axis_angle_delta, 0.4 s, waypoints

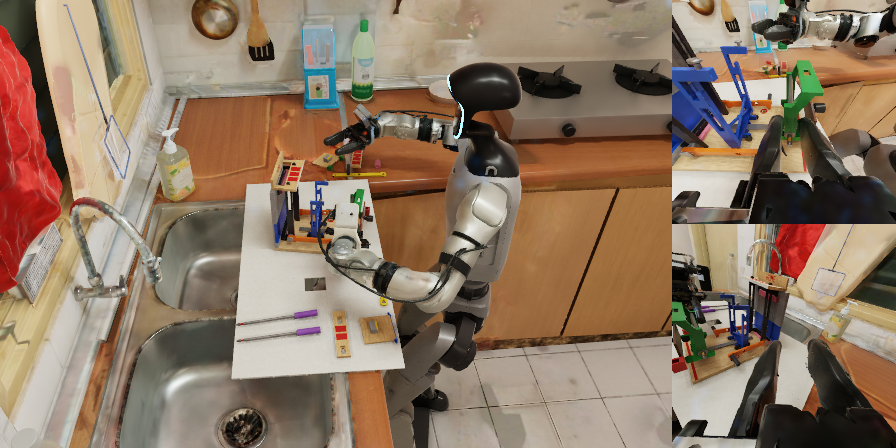R 347 -189 140, 69 72 -5, 72 -67 18, 28. L 276 38 85, 4 -96 -26, -100 -4 0, 15. Camera 143 1033 919, 12 -76 -64, -99 -16 0

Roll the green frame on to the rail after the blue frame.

right position: 0.0 0.0 0.0; rotation: -0.66 -0.23 0.72 0.9; gripper: 2.8
left position: 0.2 0.2 -1.2; rotation: -0.28 0.04 0.96 0.8; gripper: 0.0
